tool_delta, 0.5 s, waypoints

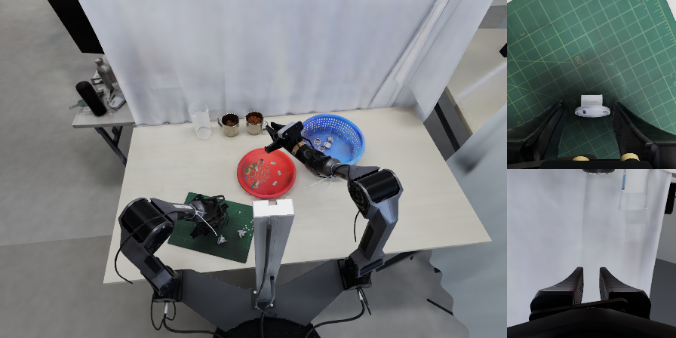R 63 723 631, -62 11 78, -78 3 -63, 18. L -168 948 352, -20 97 16, 68 2 73, 49. Camera 972, 0 85 53, 100 0 0

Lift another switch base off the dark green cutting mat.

R500500500500500500501 L501502502499499498501
